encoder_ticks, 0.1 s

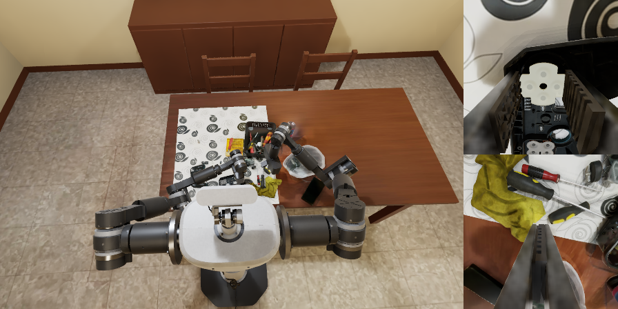R joints -48 71 49 -106 47 122 -49, 420 -227 137, 0 -1 -100, 98 22 0, 0. L joints -116 -113 158 -72 -17 101 1, 422 -49 28, 1 -4 -100, -96 -27 0, 31. Camera -180 -13 1382, 49 -1 -87, -4 -100 -1
1504,2857,2603,846,2582,3434,1489,0,725,758,3847,1226,1855,3193,2064,31

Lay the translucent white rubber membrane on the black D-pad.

1504,2857,2603,846,2582,3434,1489,0,725,758,3843,1230,1851,3188,2068,24
